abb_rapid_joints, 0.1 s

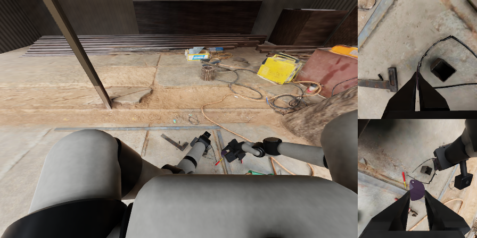R joints -21 69 -55 -100 -36 -18 -23, 397 -220 148, 23 43 -87, 75 50 44, 32. L joints 6 -20 -27 -63 -36 52 -5, 490 -75 48, 39 -7 -92, -61 -76 -21, 3. Torso joints 53. Base. Camera 63 58 776, 70 1 -72, 1 -100 0
T_ROB_R: MoveAbsJ [-20.9,68.6,-55.3,-99.6,-35.8,-17.5,-23.4], vmax, fine, tool0;
T_ROB_R: g_MoveTo 32.0;
T_ROB_L: MoveAbsJ [6.0,-20.1,-26.8,-63.3,-36.4,52.3,-4.8], vmax, fine, tool0;
T_ROB_L: g_MoveTo 3.4;
Set_torso [52.8];
Set_base [0.0,0.0,0.0];

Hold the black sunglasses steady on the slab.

T_ROB_R: g_MoveTo 20.4;
T_ROB_L: MoveAbsJ [2.8,-15.0,-32.7,-67.8,-35.8,55.0,-12.1], vmax, fine, tool0;
T_ROB_L: g_MoveTo 0.0;
